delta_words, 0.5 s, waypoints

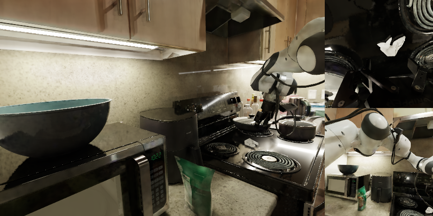R 557 281 924, -16 95 26, -86 0 -50, 89. Camera 395, -1 15 99, 100 5 0

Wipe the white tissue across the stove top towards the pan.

R right 1 down 1 near 1 tipaway 0 close 1
